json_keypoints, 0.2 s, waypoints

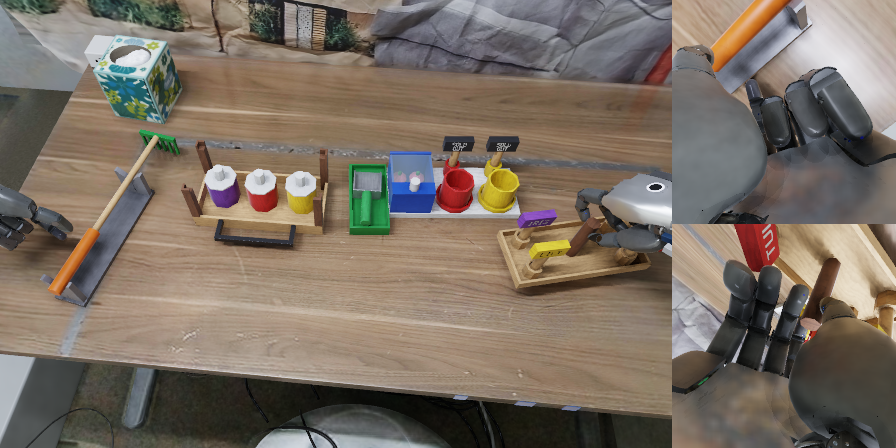R 561 -290 128, 4 52 -85, 93 29 22, 19, tips -74 148 233, -75 178 230, -92 134 186, -105 129 162, -108 128 139. L 478 552 79, -26 -74 -62, 10 62 -78, 40, tips -74 136 220, -73 188 220, -36 153 135, -15 153 131, 1 157 123. Camera 98 48 786, 54 7 -84, 12 -99 0
{"right": {"points": [556.2, -352.8, 230.1, 542.7, -296.1, 123.4, 578.7, -284.7, 131.9], "thumb": [-73.8, 147.8, 232.8], "index": [-74.5, 177.7, 229.8], "middle": [-91.7, 133.9, 185.8], "ring": [-105.0, 129.2, 162.1], "little": [-107.6, 127.6, 139.3]}, "left": {"points": [509.4, 641.0, 153.4, 481.0, 570.5, 55.7, 475.1, 533.4, 102.8], "thumb": [-74.3, 135.6, 219.8], "index": [-73.1, 188.4, 220.5], "middle": [-35.6, 153.1, 134.9], "ring": [-15.0, 153.1, 130.5], "little": [1.4, 157.2, 123.0]}}

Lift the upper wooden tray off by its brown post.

{"right": {"points": [553.6, -352.7, 201.7, 547.0, -293.5, 97.1, 565.7, -287.6, 101.2], "little": [-107.5, 127.6, 139.1]}, "left": {"points": [509.4, 640.9, 153.4, 481.2, 571.1, 54.9, 475.1, 532.7, 103.6], "thumb": [-74.2, 135.8, 219.7], "index": [-72.9, 187.9, 220.4]}}
